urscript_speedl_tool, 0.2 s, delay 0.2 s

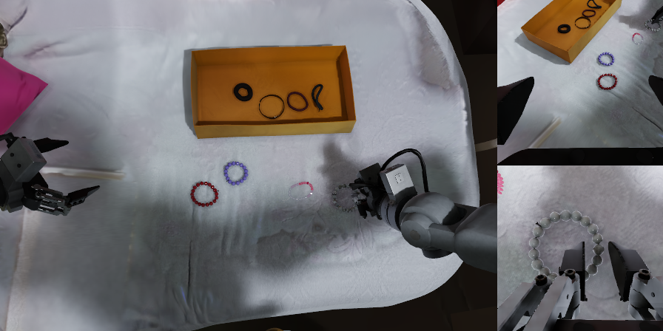R 245 1098 328, -20 88 42, 91 0 42, 23. L -273 787 285, 62 61 48, 61 1 -79, 98. Camera 1104, 0 94 34, 100 0 0

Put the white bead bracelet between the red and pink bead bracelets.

speedl(in_tool([-0.001, -0.001, 0.001, -0.01, 0.00, -0.03]), a=5) # right
rq_move(255) # right
speedl(in_tool([0.000, 0.000, 0.000, 0.00, 0.00, 0.00]), a=5) # left
rq_move(0) # left
